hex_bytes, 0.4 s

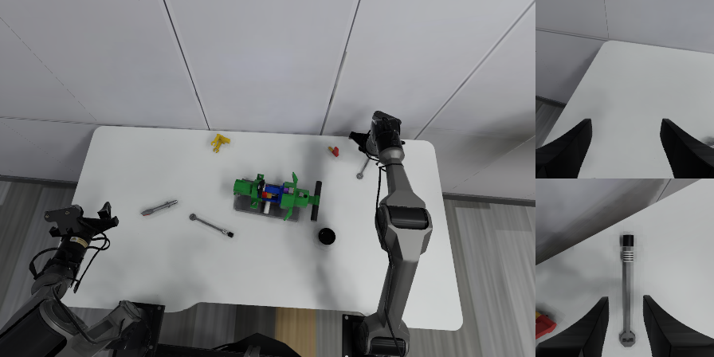R 331 892 460, 17 96 22, 86 -4 -51, 33. L -487 824 248, -14 56 82, 99 0 17, 70. Camera 958, -1 92 38, 100 1 0

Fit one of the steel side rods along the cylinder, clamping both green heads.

7F880F8C37E780E80FCDB80180F8037F07FC7FF4B3
